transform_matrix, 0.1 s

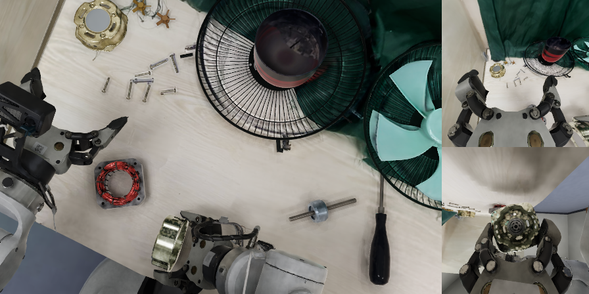R 195 67 74, 4 66 -75, -100 0 -5, 94. L 354 242 214, 95 -14 -27, -15 -99 -2, 120. Camera 236 4 926, 15 5 -99, 32 -95 0
right matrix: 0.040 -0.998 0.038 0.195 -0.747 -0.005 0.665 0.067 -0.664 -0.055 -0.746 0.074; gripper: 0.094
left matrix: 0.260 -0.154 0.953 0.354 -0.060 -0.988 -0.143 0.242 0.964 -0.020 -0.267 0.214; gripper: 0.120

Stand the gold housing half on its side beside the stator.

right matrix: 0.005 -1.000 -0.017 0.199 -0.772 -0.014 0.636 0.078 -0.636 0.010 -0.772 0.053; gripper: 0.054
